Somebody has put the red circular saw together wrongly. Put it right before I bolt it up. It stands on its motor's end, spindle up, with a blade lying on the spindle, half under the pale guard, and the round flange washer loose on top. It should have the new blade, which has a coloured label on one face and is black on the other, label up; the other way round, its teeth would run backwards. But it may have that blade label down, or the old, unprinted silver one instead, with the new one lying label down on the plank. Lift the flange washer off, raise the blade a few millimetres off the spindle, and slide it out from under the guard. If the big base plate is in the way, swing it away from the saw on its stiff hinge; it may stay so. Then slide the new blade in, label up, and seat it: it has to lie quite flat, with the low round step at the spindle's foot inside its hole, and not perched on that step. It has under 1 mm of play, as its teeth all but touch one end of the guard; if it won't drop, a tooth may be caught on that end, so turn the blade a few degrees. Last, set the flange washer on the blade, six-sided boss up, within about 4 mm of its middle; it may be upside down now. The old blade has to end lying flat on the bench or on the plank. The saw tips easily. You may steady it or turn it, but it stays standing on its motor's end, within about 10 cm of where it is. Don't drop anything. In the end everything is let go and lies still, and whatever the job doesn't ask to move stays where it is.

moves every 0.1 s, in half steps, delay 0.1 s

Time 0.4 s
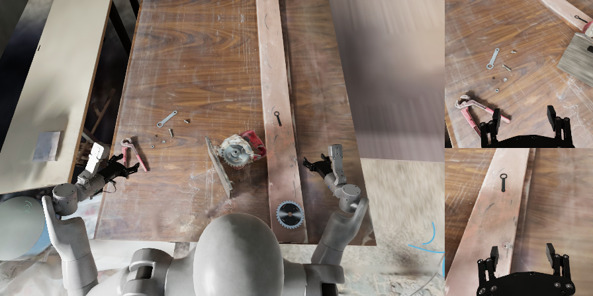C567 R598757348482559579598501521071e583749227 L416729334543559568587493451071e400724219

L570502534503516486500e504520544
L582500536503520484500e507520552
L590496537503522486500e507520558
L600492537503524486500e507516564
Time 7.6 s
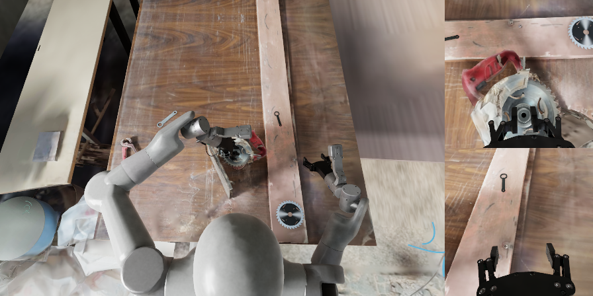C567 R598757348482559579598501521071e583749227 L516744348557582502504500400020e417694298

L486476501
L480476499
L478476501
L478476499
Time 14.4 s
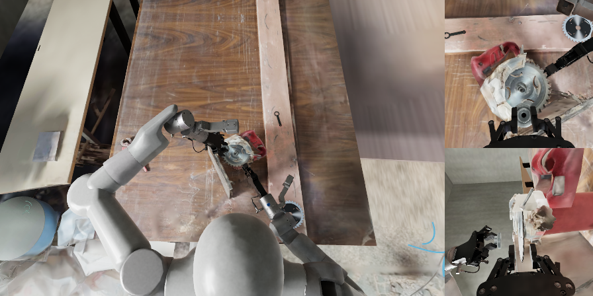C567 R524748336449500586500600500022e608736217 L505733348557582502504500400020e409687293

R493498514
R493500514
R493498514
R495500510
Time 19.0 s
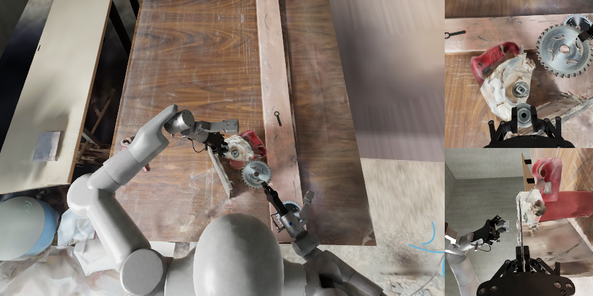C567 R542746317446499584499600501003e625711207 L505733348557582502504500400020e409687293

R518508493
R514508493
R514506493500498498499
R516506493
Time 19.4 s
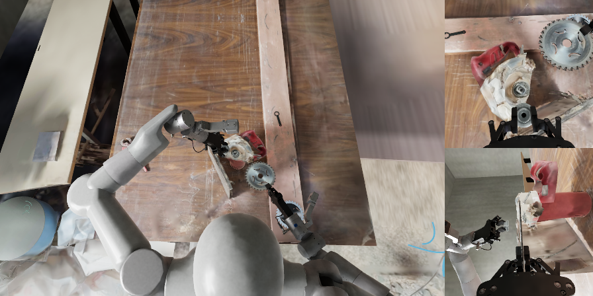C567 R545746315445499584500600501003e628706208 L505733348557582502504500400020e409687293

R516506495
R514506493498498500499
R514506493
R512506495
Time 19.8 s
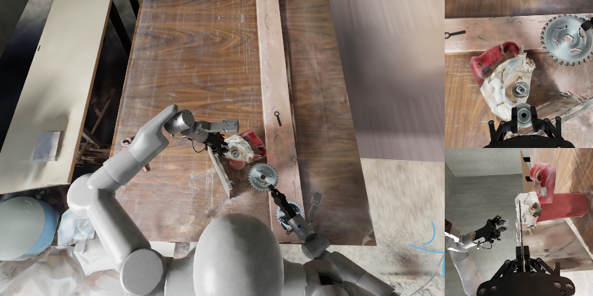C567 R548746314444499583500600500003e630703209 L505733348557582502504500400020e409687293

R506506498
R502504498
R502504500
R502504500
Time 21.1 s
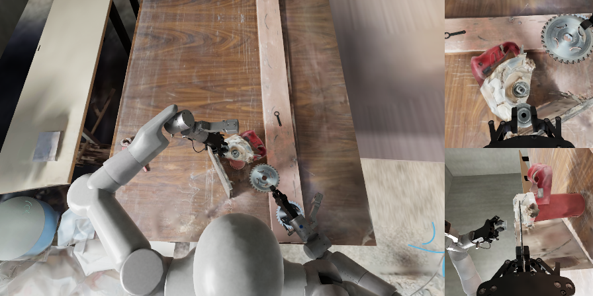C567 R550748315443501582501600499003e629702208 L505733348557582502504500400020e409687293

R577536552493506488499e470538464
R607548554491512486499e462546458
R639554548487518485499e451550455
R664562529481520485499e445550451
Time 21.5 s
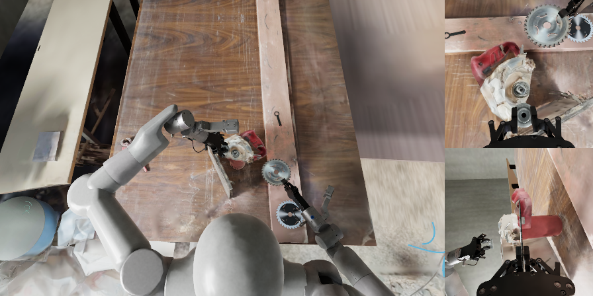C567 R563755323446510583508599494003e625708203 L505733348557582502504500400020e409687293

R678566502477522487499e439548453
R679570474473526489499e437544455
R665566449474526493499e440536461
R637558434476522497499e446530469
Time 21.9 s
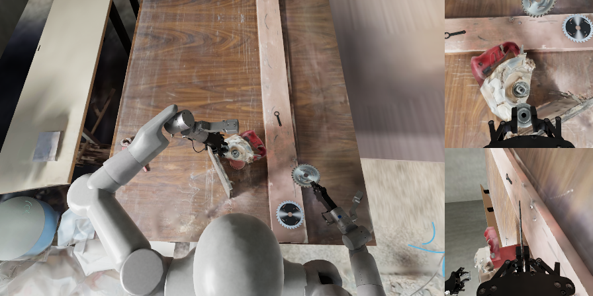C567 R597769324459529586516595475003e613718193 L505733348557582502504500400020e409687293

R603548436482518499499e457522476
R560528459490512499499e473512485
R523512483496506500499e488504495
R504502496
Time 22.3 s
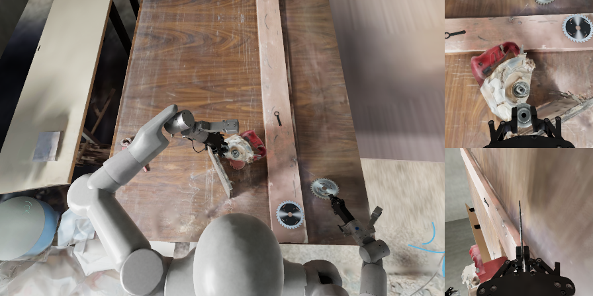C567 R619779312470542586514591460003e605722189 L505733348557582502504500400020e409687293

hold
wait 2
R502506500
R502512500
R498514500
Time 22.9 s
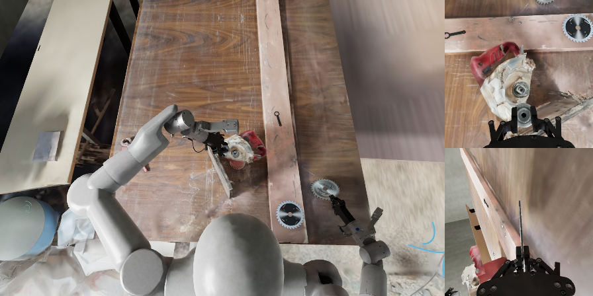C567 R620780311471542586514591460003e604723189 L505733348557582502504500400020e409687293

R498514502
R498508502
R500508502
R500512500
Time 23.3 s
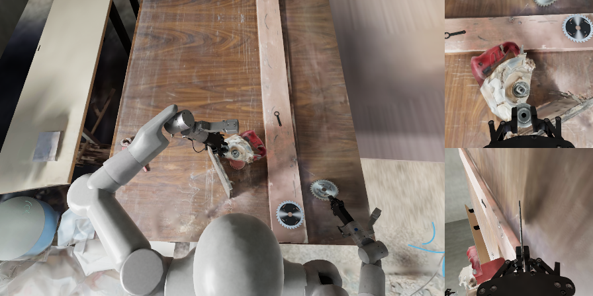C567 R619782311470542586514591460003e604723189 L505733348557582502504500400020e409687293

R500510500
R498502502
hold
hold
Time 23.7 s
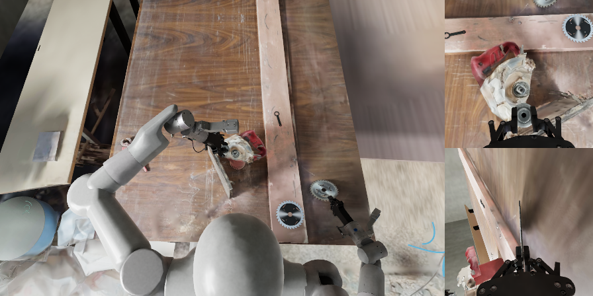C567 R620784311471542586514591460003e604724190 L505733348557582502504500400020e409687293

hold
R498500502500500500540
R498500502500500500540
R498500500500500500540
R500500500500500500540
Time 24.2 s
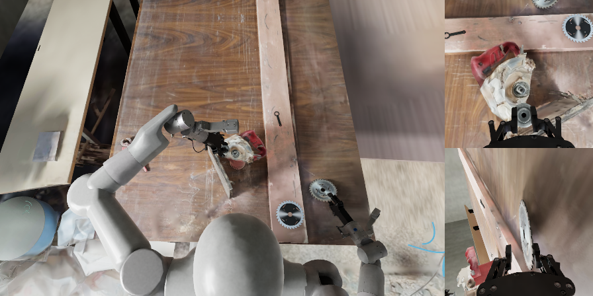C567 R619784312471542586514591460038e604724190 L505733348557582502504500400020e409687293

R500500500500500500527
R500500500500500500513
hold
hold
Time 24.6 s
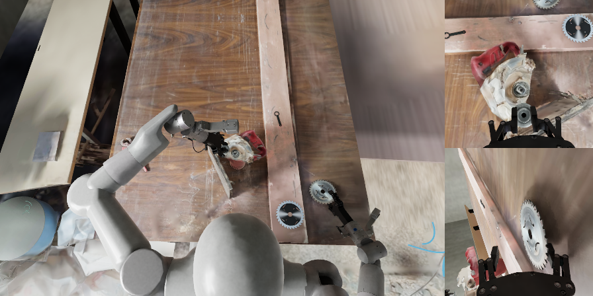C567 R619784312471542586514591460070e604724190 L505733348557582502504500400020e409687293

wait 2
R503500488
R507500478
R510502471
R510504469
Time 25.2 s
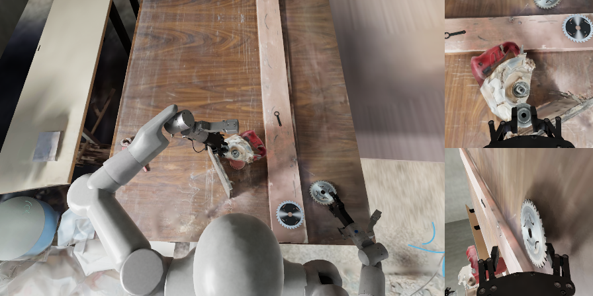C567 R620783310471541586514591461070e604723189 L505733348557582502504500400020e409687293

R510504469
R512506467
R512502469
R512502471
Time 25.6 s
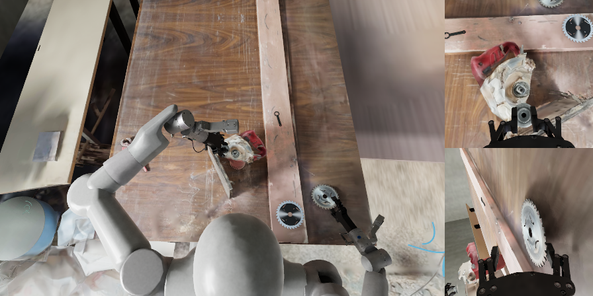C567 R621783305470541586514591461070e603721186 L505733348557582502504500400020e409687293

R509496477
R507490480
R505482486
R503478488
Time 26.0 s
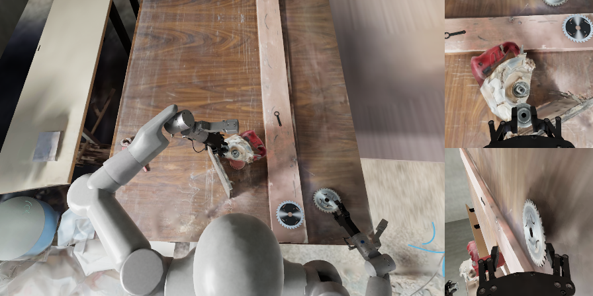C567 R623781300471542586514591461070e602719183 L505733348557582502504500400020e409687293

R502476492
R502476492
R502486494e508482494
R500496496e508486498
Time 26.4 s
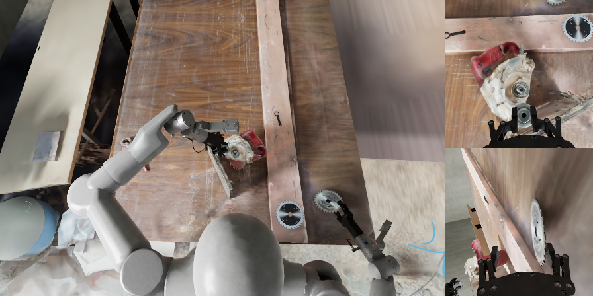C567 R624776299471541586513591461070e602716181 L505733348557582502504500400020e409687293

hold
hold
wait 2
R500502500498498498500e504496502
R502502500498496492500e508492502
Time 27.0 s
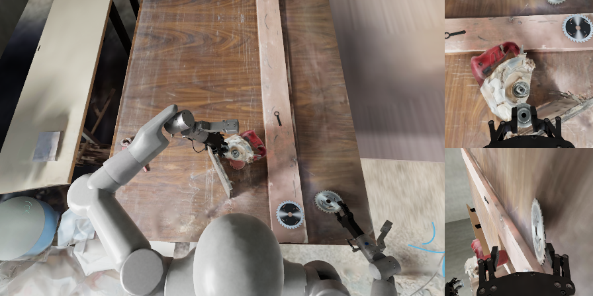C567 R624776299471542586514591460070e603715181 L505733348557582502504500400020e409687293

R502502500497492482500e512488499
R502502500497486474500e516482501
R504500500496482468500e520476503
R504500502496480462500e524472503
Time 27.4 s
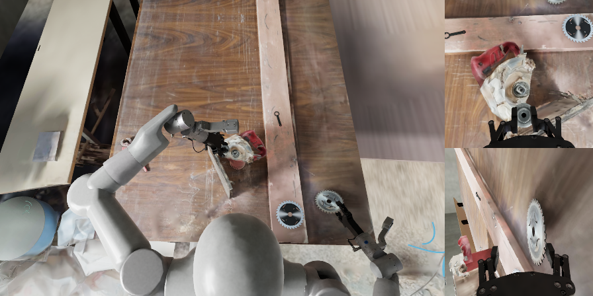C567 R624777299471548583530586460070e606712181 L505733348557582502504500400020e409687293

R500498504498474458500e528468504
R494494506499468454500e531464508
R488492509501464452500e533462510
R478490509503458452500e533460512
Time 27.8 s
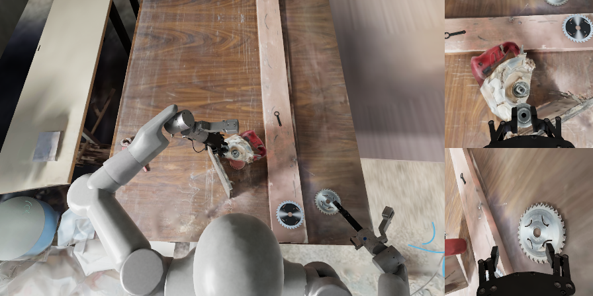C567 R624777300473557577559573467070e611706182 L505733348557582502504500400020e409687293

R468488510505452452500e533458516
R459488510505448452500e533458520
R450490509505446454500e533460522
R440492505508442458500e531462524
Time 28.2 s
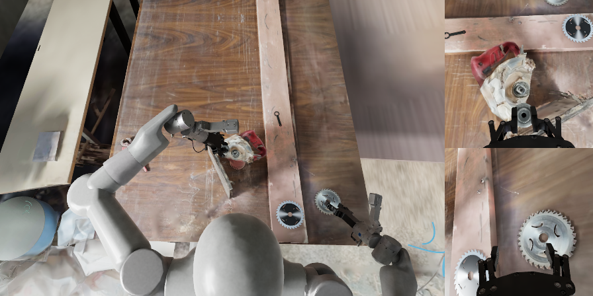C567 R617774302469566569591542500070e618697186 L505733348557582502504500400020e409687293

R432496498508438460500e529464526
R427498492508438464500e527466527
R427500486508440469500e525468527
R429504480507442474500e522472527
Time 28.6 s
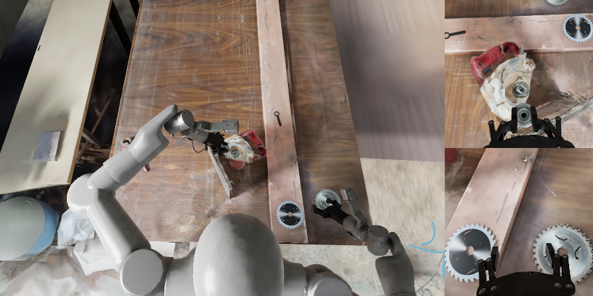C567 R603773302461572558589513544070e624690191 L505733348557582502504500400020e409687293

R434508474505446476500e520476527
R442506473505452480500e517480525
R450506473503458484500e513484521
R461506476501466488500e511488519
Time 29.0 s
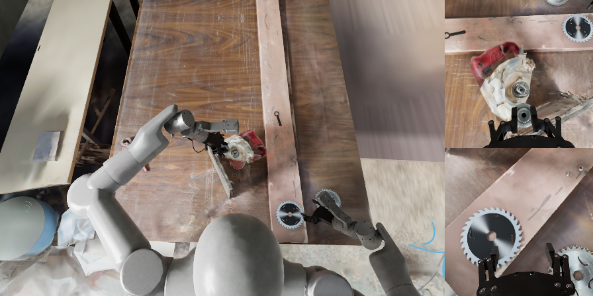C567 R590774297454577545567497574070e628686196 L505733348557582502504500400020e409687293

R473506483502476492500e509492516
R485504491502486494500e505494510
R494502496500494498500e502498504
hold
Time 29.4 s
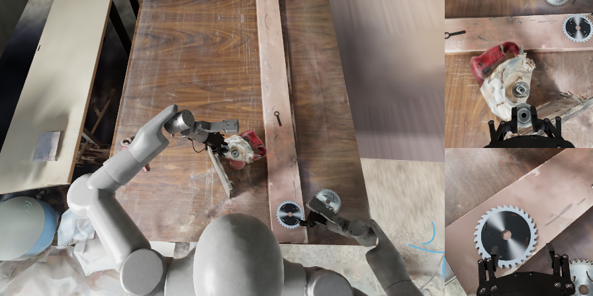C567 R585775294451579538555493583070e629684199 L505733348557582502504500400020e409687293

hold
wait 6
R494508504
R488514509
R487516511500500500492e503524510
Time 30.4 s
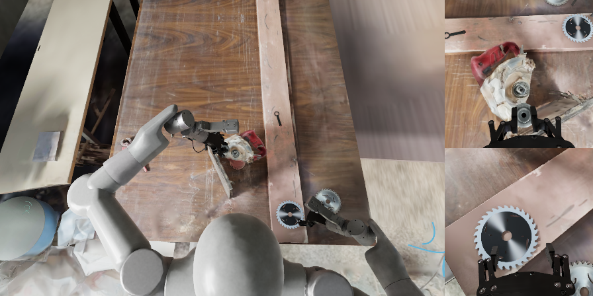C567 R584776294451579538554493584070e630684200 L505733348557582502504500400020e409687293

R487518513500500500492e500532506
R485512521502502500490
R487512519502500500494
R485514513500498500492
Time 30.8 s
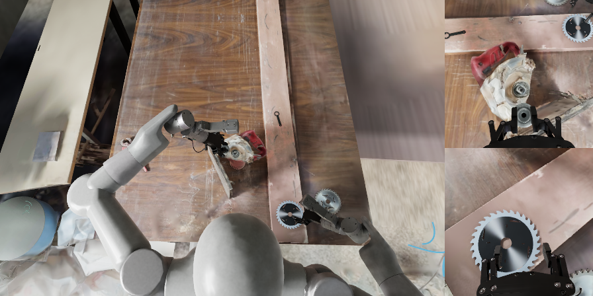C567 R581780296452579538554493584060e631688203 L505733348557582502504500400020e409687293

R489516511500500500495e505512518
R490516509500500500495e503514514
R493514512
R496516508
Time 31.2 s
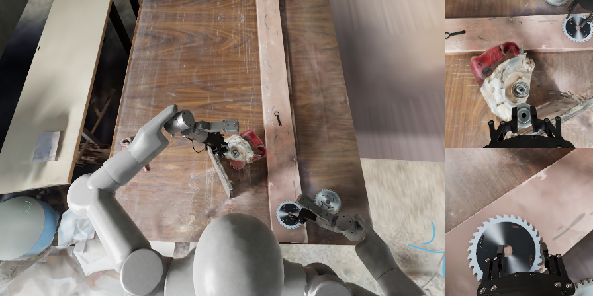C567 R579784298451579537554494584053e632689207 L505733348557582502504500400020e409687293

R498516504
R500516502
R500516502
R500510500
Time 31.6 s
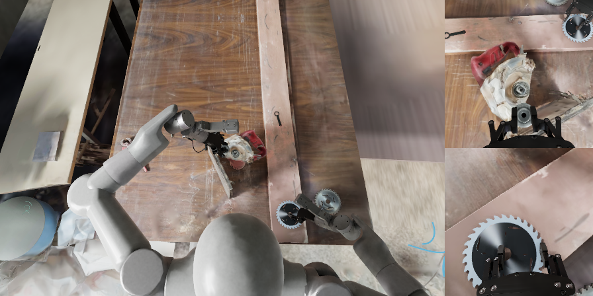C567 R578787299451579538554493584053e634689211 L505733348557582502504500400020e409687293

R504508496
R500500500500500500500
R500500500
R498508498
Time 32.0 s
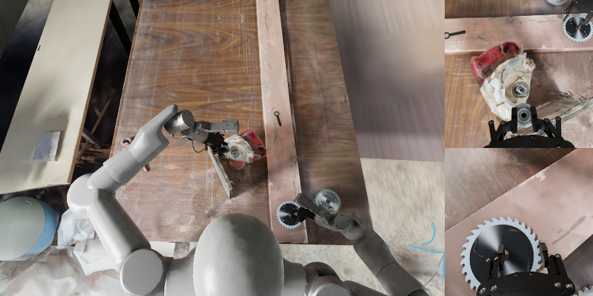C567 R578786300451578538554492584053e634689211 L505733348557582502504500400020e409687293

hold
hold
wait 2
R508502498
R514504497
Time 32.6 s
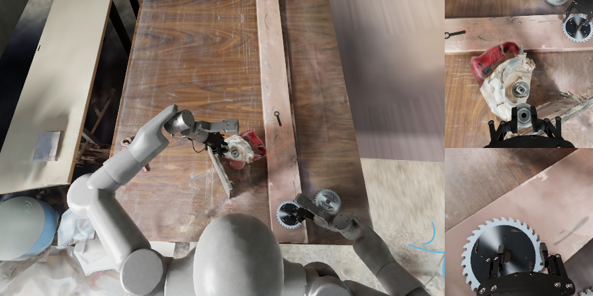C567 R578787300450578538553493584053e634689212 L505733348557582502504500400020e409687293

R518504499
R520504499
R524504499
R526504497
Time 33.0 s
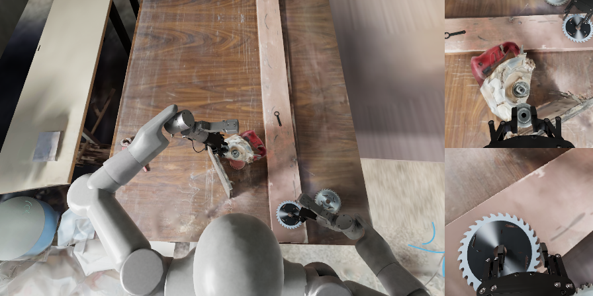C567 R581787300450578538553493585053e634689211 L505733348557582502504500400020e409687293

R526504497
R524504497
R526504497
R526504499
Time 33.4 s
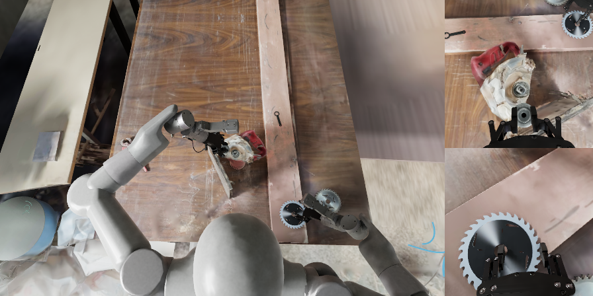C567 R584787300450578538553493585053e633689210 L505733348557582502504500400020e409687293

R518504499
R516504497
R518504497
R518504497
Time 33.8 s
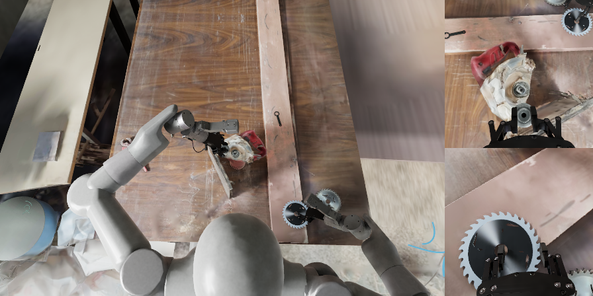C567 R587787300450578538553493585053e633689209 L505733348557582502504500400020e409687293

R518504497
R520504497
R520504497
R514504497
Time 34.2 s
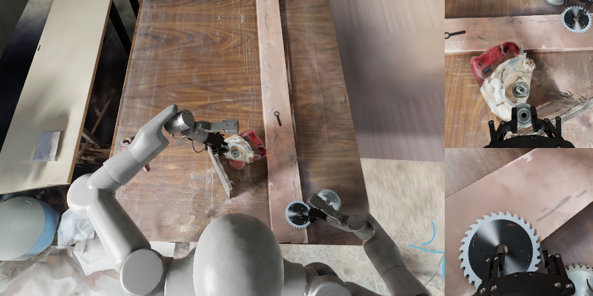C567 R590787300450578538553493585053e633689208 L505733348557582502504500400020e409687293

R508504496
R506504496
R506504496
R504504496
R504504496
R504504498
R504504498
R504504496
R504504496
R504504498
R504504498
R504504496
R504492496
R504480498
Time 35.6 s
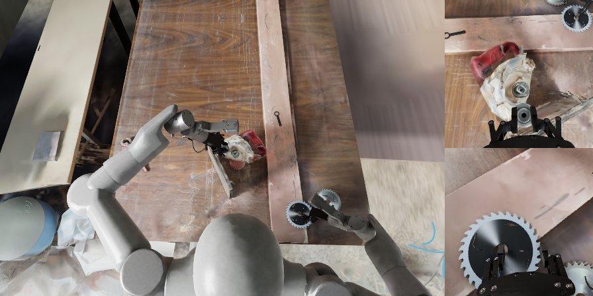C567 R592787299451578538553493584053e632690207 L505733348557582502504500400020e409687293

R496472500
R494470500504498500500
R496474496512492499500
R498478494516488499500
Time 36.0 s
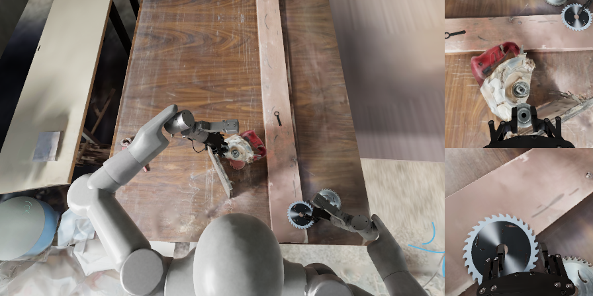C567 R592782299451578539552490585053e631690203 L505733348557582502504500400020e409687293

R501486490522486497500e476520459
R501488488528482496500e474524455
R501488490530482498505
R507492490530480494505
